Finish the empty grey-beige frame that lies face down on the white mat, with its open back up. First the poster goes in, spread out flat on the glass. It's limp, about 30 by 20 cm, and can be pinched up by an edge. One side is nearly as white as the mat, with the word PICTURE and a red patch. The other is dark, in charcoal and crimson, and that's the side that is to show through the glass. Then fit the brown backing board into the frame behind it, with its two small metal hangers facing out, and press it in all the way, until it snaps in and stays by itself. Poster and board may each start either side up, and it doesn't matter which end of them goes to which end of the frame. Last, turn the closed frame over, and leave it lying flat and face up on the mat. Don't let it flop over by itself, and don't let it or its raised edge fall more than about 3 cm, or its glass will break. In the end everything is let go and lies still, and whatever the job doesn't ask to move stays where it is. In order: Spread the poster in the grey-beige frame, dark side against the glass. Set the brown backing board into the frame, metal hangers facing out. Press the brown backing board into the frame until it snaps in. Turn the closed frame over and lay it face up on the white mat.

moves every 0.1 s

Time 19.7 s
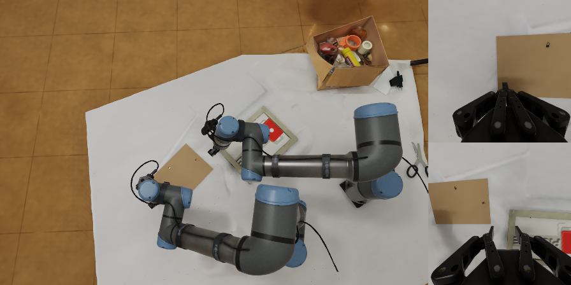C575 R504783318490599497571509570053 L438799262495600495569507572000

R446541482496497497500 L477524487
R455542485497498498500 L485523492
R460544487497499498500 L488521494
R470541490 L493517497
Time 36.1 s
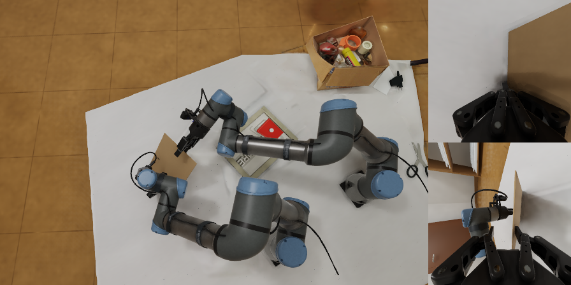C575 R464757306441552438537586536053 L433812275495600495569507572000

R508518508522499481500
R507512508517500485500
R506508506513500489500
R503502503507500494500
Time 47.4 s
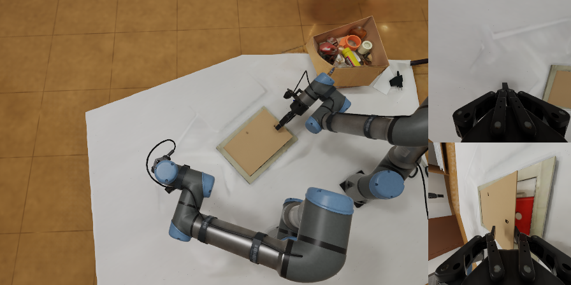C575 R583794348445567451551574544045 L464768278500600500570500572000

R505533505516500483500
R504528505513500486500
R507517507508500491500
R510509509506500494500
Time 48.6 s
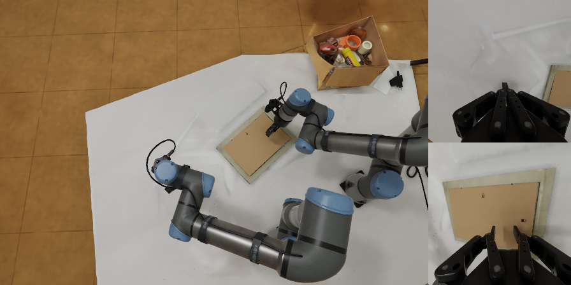C575 R572799342483597485573523564046 L464768278500600500570500572000

R455505470515500484500
R460509474513500486500
R475517483508500491500
R485518491505500495500
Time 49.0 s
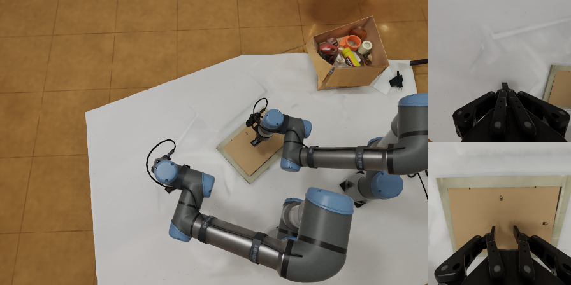C575 R559802334498600499575502566046 L464768278500600500570500572000

R497514499
R498506499
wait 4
R498503500
R497505500
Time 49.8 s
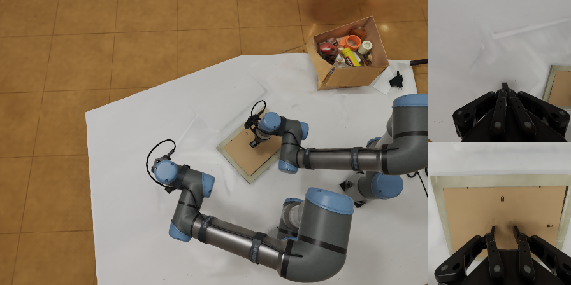C575 R558806333500600500575500566046 L464768278500600500570500572000

R497506500
R496505500
R496505500
R496504500
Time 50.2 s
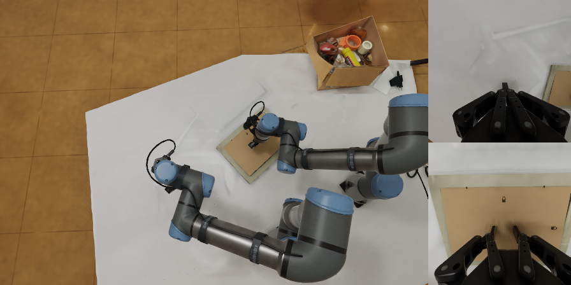C575 R558808333500600500575500566046 L464768278500600500570500572000

R499503500
R501502500
R503502500
R504501500
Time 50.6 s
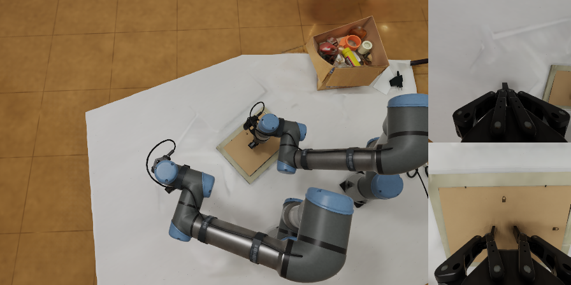C575 R558809333500600500575500566046 L464768278500600500570500572000

R503500501
R504500501
R503500501
R504500501
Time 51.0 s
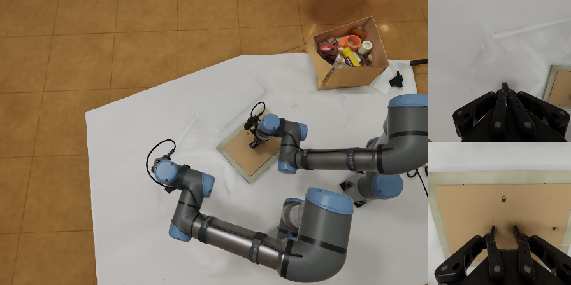C575 R559810333500600500575500566046 L464768278500600500570500572000

R502500501
R502500501
R502501500
R502501500
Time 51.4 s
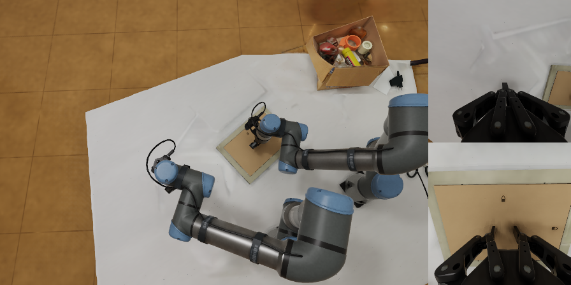C575 R559810333500600500575500566046 L464768278500600500570500572000

R502502500
R501502501
R501503501
R500502501
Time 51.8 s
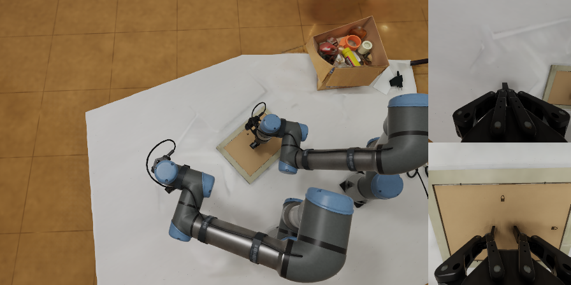C575 R560811333499600500575500566046 L464768278500600500570500572000

R500502500
R500502500
R500503500
R501503500
R501503500
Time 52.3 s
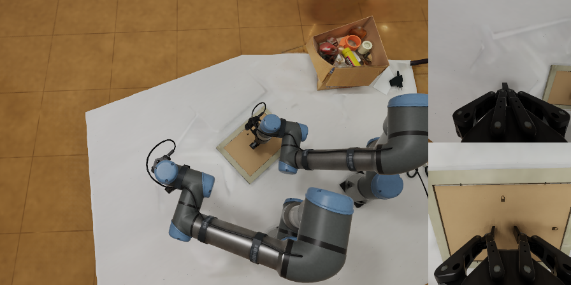C575 R560811333499600500575501566046 L464768278500600500570500572000

R500500500
R500500500
hold
R500499500
hold
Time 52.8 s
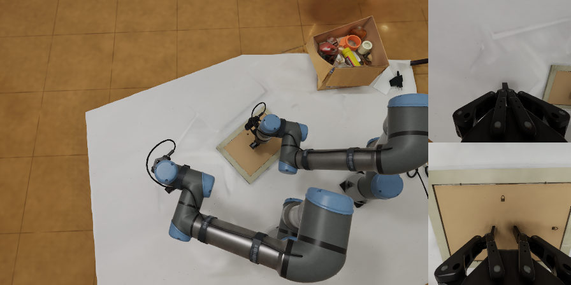C575 R560811333500600500575500566046 L464768278500600500570500572000

R500488503500499501493 L508502509498495502540
R500478505500497501493 L515504518495490504540
R500466513500490501494 L529508533491482507540
R501463520500483500500 L536509540488477509540
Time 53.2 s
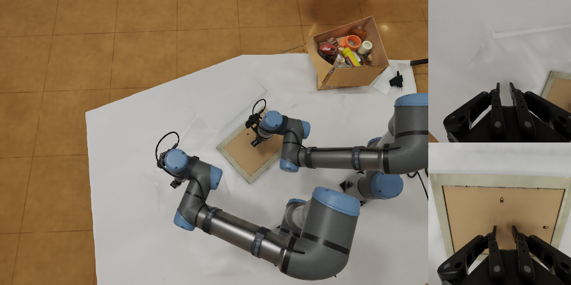C575 R560805335499600500572501569039 L469769283496600494561507579025

R502467528500474500500 L544513549485472509530
R502474530500470500500 L545513551483471508517
R502484531500467500500 L546513553482471506500
R502488531500468501500 L547512552481471505500
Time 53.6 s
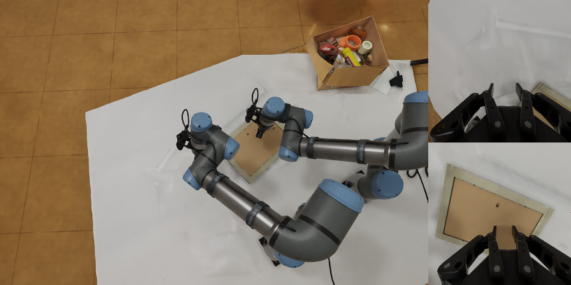C575 R561795346500600500539500592039 L487774303492595469524532592055

R503493531500467500500 L548513552481471503500
R503495530500468500500 L548512552480471502500
R502497530500467500500 L548513553480471499500
R502498531500468500500 L548513553481470498500
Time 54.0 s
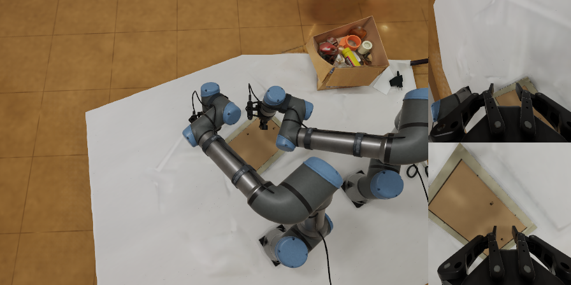C575 R562794357500600500499500600039 L504778322507584446490554583055

R502500531500467500500 L548514553482470496500
R503501531500467500500 L549514552482471495500
R503505531500467500500 L547518551483473493500
R503508531500468500500 L545521549484474492500
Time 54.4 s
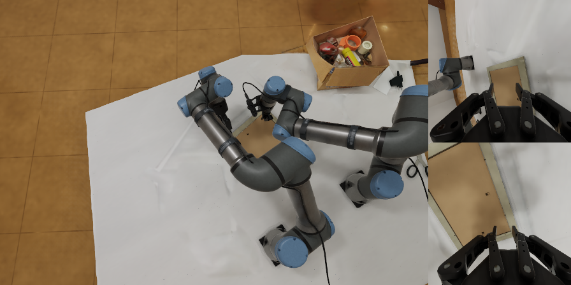C575 R563795368500600499459500591039 L521783341533570436468572562055

R503516528500472500500 L539528543487478492500
R503520526500476500500 L535531539490481493500
R501523518500484500500 L527534528494488495500
R500522513500491500500 L520534521496492496500
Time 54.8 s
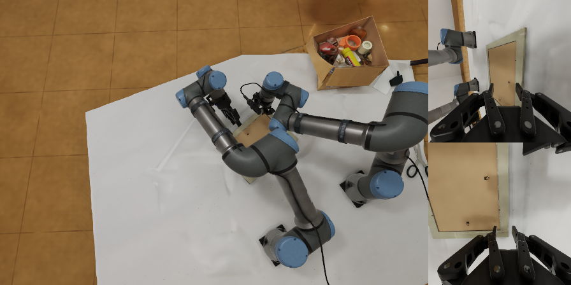C575 R564801376500600499436501577039 L532792353551560438462580546055

R500518506500497501500 L512529511498497498500
R501515504 L507524508
R501508501 L504513503
R500504501 L503508501
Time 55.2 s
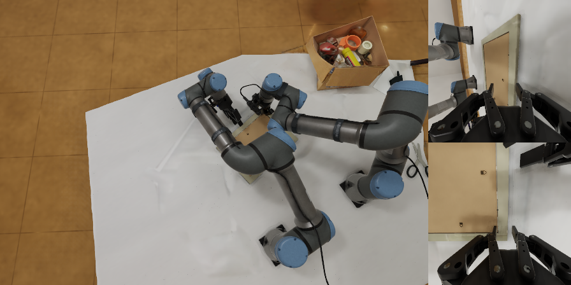C575 R564807378500600499434500575039 L535800356554558439462582544055

L502502500
L502502500
L502502500
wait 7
R501501499
R501502499
R501503499
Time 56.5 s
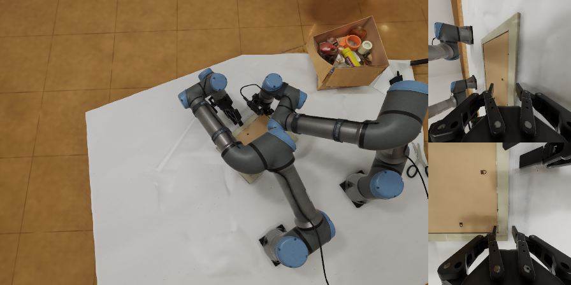C575 R564807378500600499434500575039 L535801356554558439462582543055

R501503499
R501504499
R502504499
R501503499
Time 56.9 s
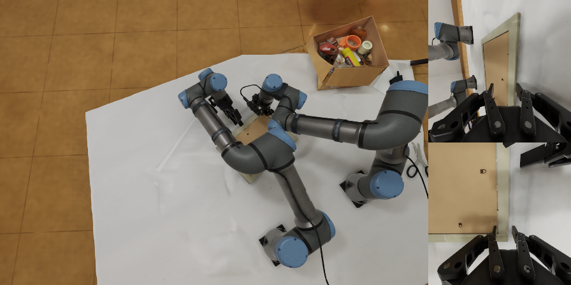C575 R564808378499600499434500575039 L535801356554558439462582543055

R502503499
R501503499
R501504499
R501504499
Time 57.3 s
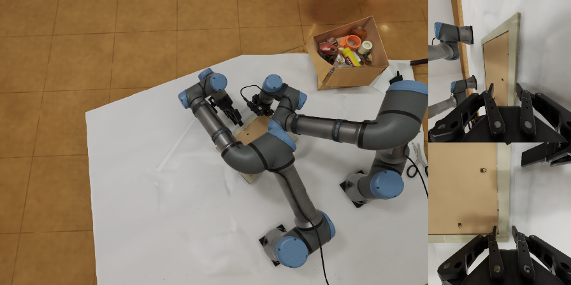C575 R564809378499600499434500575039 L535801356554558439462582543055

R501504499
R501503499
R501503499
R501503499
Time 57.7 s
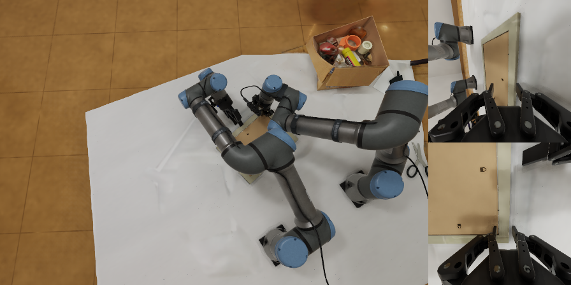C575 R564810377499600499434500575039 L535801356554558439462582543055

R501504499
R500503500
R500503500
R500503500
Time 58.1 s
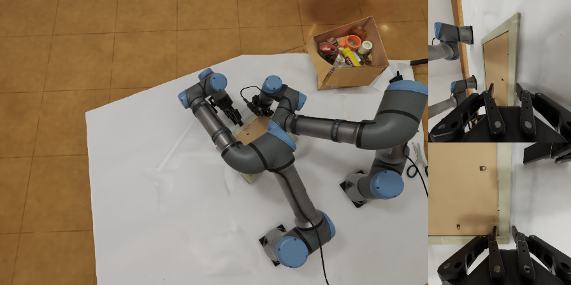C575 R565811377500600499434500575039 L535801356554558439462582543055

R500503500
R500502500
R501503499
R500500500
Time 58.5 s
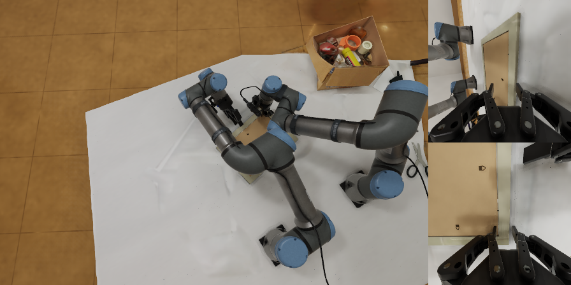C575 R564811377499600499434500575039 L535801356554558439462582543055

hold
R500499500
hold
hold
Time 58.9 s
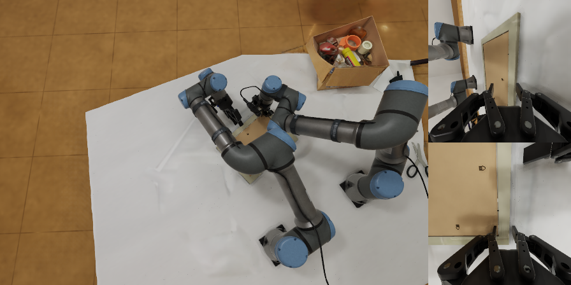C575 R564811377500600499434500575039 L535801356554558439462582543055

hold
hold
R501499500500500500461 L502504498
R501499499501500500461 L504509496
R501499499501500500464 L505512495
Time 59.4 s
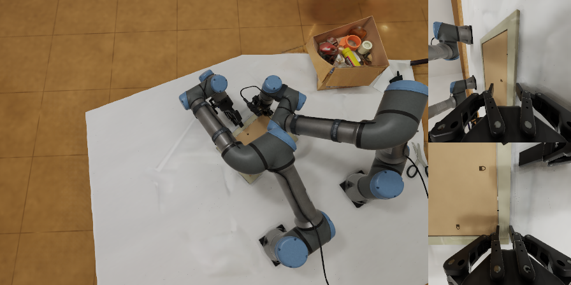C575 R564810377499600499434500575025 L536804355554557438462582543055

R501499499501500500475 L504509496
R502500499501500499475 L502505497
R501499499500500500475 L501500499
L500497501
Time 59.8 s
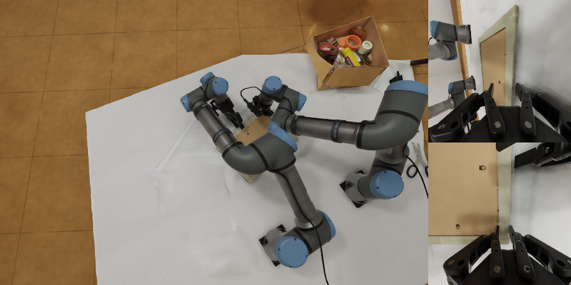C575 R565811377500600500434500575026 L537806354554557438462582543055

L500497501
L500497501
L499497501
L499498501
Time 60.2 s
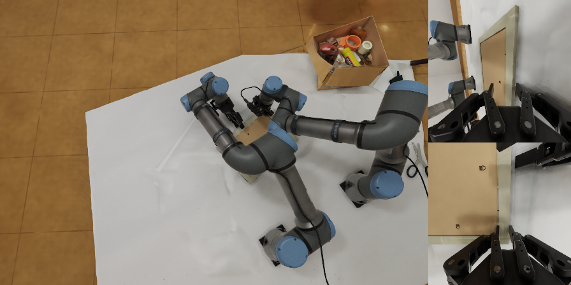C575 R565810377500600500434500575025 L537806354554557438462582543055

hold
hold
R500495500502500501490
R500491499503500502490
R500487499504500503490
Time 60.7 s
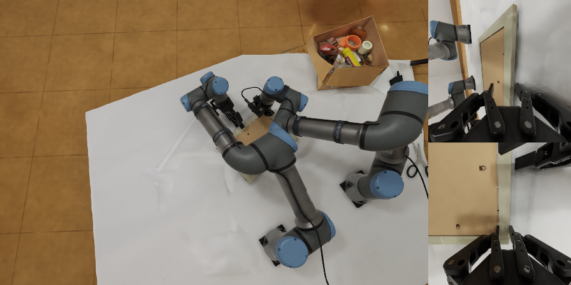C575 R565808377498600502434497575025 L537805354554558439462582543055

R500488499504500504490
R501488499504500504490
R501493500503500502490
R500497500
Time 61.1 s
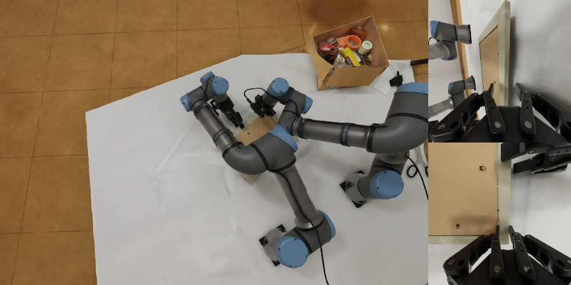C575 R565805377494600506435491575025 L537805354554558439462582543055

hold
hold
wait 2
L504500495
L508500491
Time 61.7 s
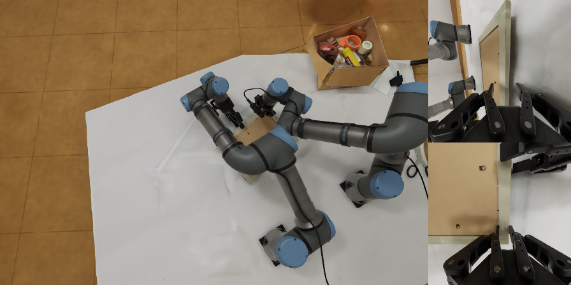C575 R565805377495600507434491575025 L537805353554558439462582543055

L511500488
L511501489
L511501489
L511501489499500500500
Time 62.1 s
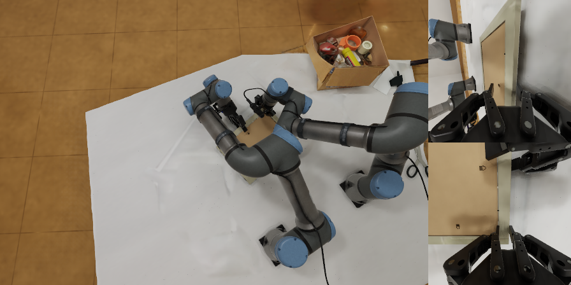C575 R565805377495600507435491575025 L540805350554558439462582543055

L507501493
L505500496
L502500499
L502500499
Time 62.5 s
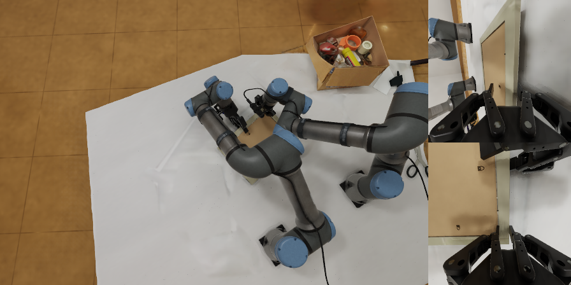C575 R565805377495600507434492575026 L542805348554558439462582543055

L502500499
L502500499
L502500499
L502500499
R500500501500500501517 L502500499
R500500501500500501517 L502500499
R500500501500500501517 L502500499
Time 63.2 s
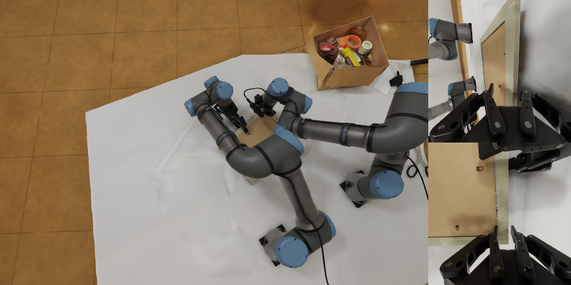C575 R565805377494600507435491575038 L542805348554557438462582543055

R501500499500500500509 L502501500
hold
hold
hold
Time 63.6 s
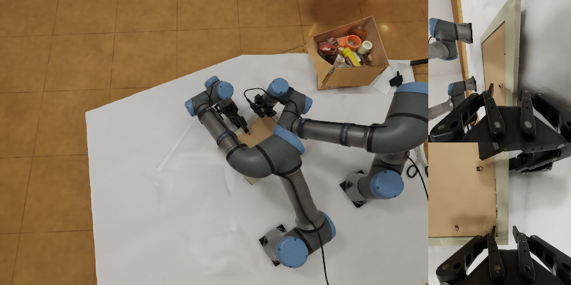C575 R565805377494600507435491575043 L542805348554557438462582543055

hold
hold
hold
hold
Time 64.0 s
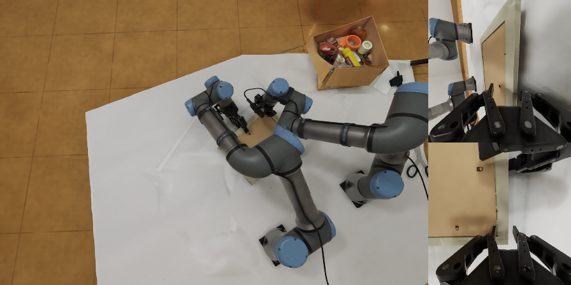C575 R565805377494600507435491575043 L542805348554557438462582543055

hold
hold
R501488501
R502475502
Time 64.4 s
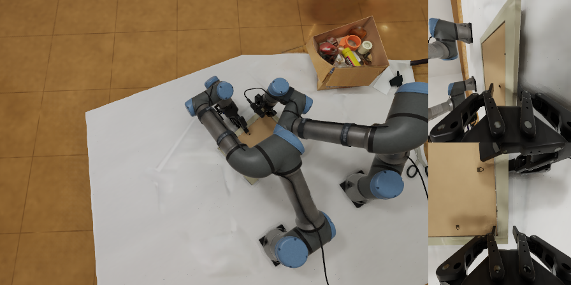C575 R565803377494600507435491575043 L542805348554557438462582543055

R509458509
R515450515
R528448525
R536451530
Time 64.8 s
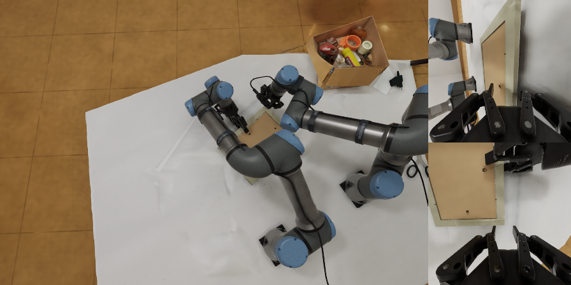C575 R572786382494600507434491575043 L542805348554557438462582543055

R549457523499500499500
R554459510498500498500
R555469490497500497500 L501490499
R552478478496500497500 L502480497
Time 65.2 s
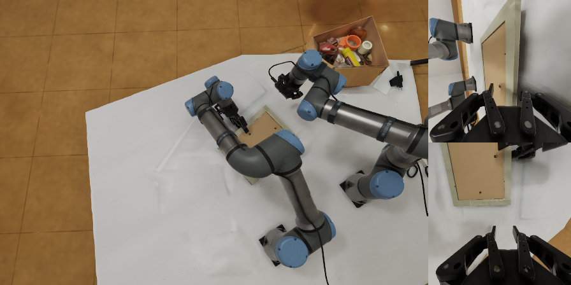C575 R591773384497600504434495575043 L542804348554557438462582542055

R543487473496500497500 L503467495
R536489476497500498500 L504462495
R525493483498500498500 L506461493
R520495486 L508461492
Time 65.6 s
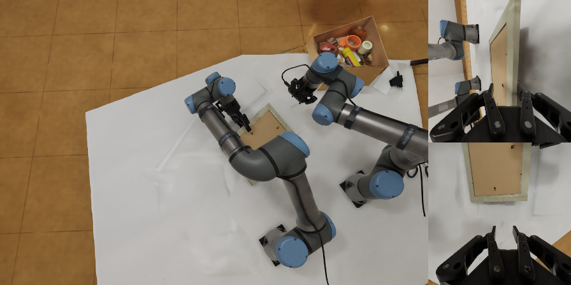C575 R603769376499600501434499575043 L544792346554557438462582542055

R510498494 L509463490
R505499497 L510465489
L508473491
L507479493
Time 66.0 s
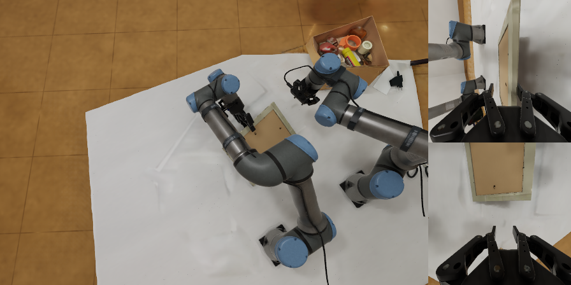C575 R605768375500600501434499575043 L547782342554557438462582543055

L503489496
L502494498
L500498500
L500498500
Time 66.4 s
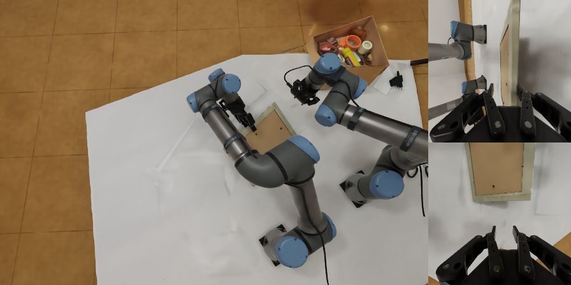C575 R605768375500600501434499575043 L548779342554557438462582543055

L500498500
L500498500
L500498500
hold
L499498501500500500460
L499497501500500500460
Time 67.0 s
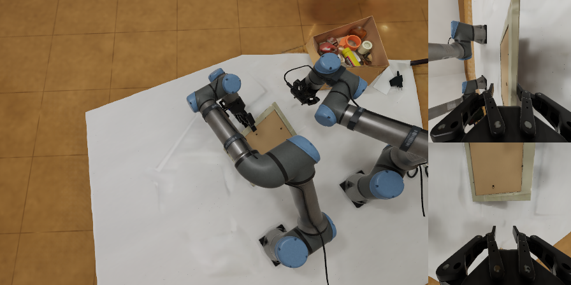C575 R605768375500600500434499575043 L548779342554557438462582543055

L498497502500500500460
L498498501500500500461
L498499502500500500476
L499501500500500500485
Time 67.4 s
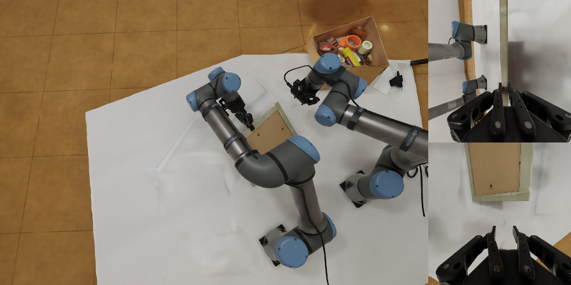C575 R605768375500600500434499575043 L547777342554557438462582543015

L499501500500500500485
L499502500500500500485
hold
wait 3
L506492493504500503490
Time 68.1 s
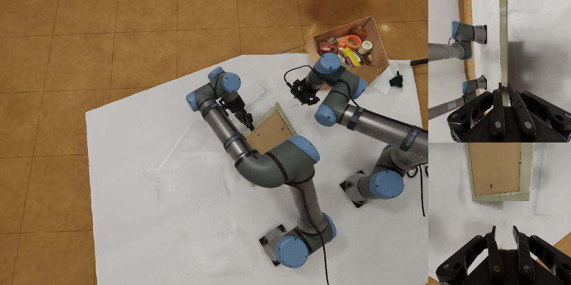C575 R605768375500600500434499575043 L547777342554558439462582543015

L512482486508500507490
L522467475515500513490
L527459471519500517490
L533457464522500520490
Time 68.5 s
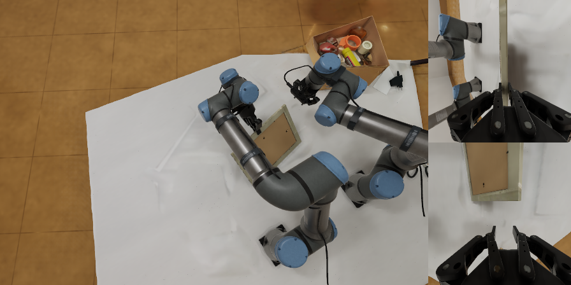C575 R605768375500600500434499575043 L554767334543576451450565557015

L534460463522500520490
L532462464523502520490
L529462468524503521490
L507466489526518518490
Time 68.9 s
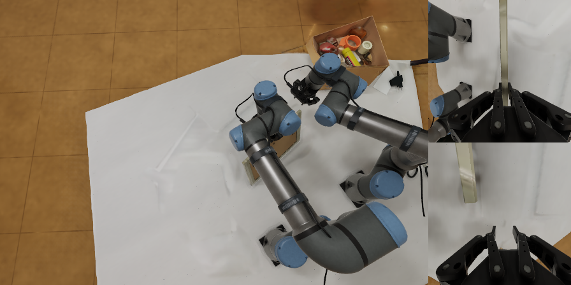C575 R605768375500600500434499575043 L565753322520595476440531573015

L488470508526532516490
L471479525521546510490
L471487524516549506490
L469495526510552502490
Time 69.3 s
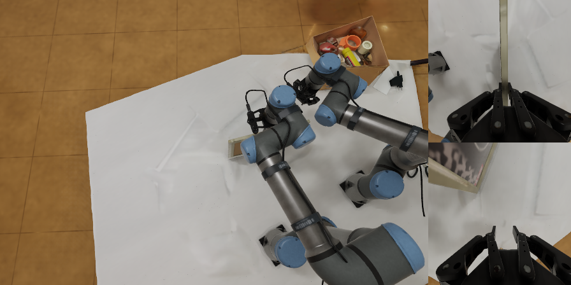C575 R605768375500600500434499575043 L556746329501600496486504599015

L467498526508553501490
L468503527509552498490
L468504527511552496490
L472510525515546492490
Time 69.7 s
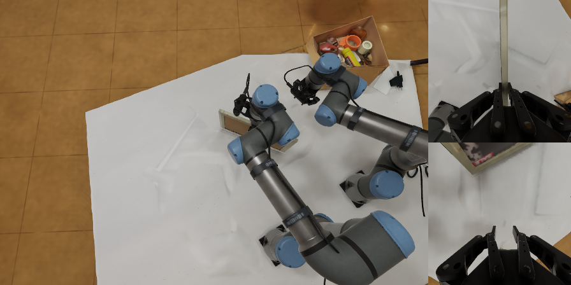C575 R605768375500600500434499575043 L544747338505600507549491587015

L476515522517541489490
L479524509520526484490
L481529498519516482490
L475532481519505480490
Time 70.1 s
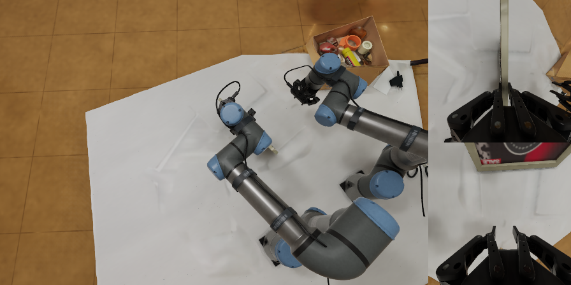C575 R605768375500600500434499575043 L538754342525594522569466564015

L500500500500500500490
L500500500500500500490
L518474511490498511490
L517476512492499509490
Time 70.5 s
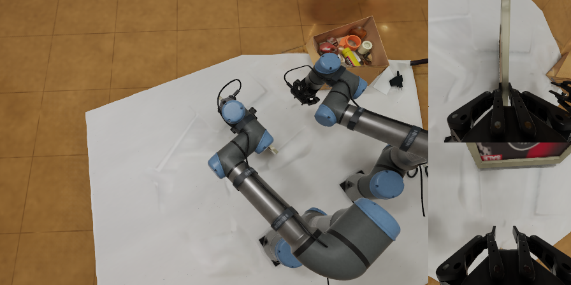C575 R605768375500600500434499575043 L538753342525594522569467564015

L499495496
L501498501
hold
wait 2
L496502495503500497490
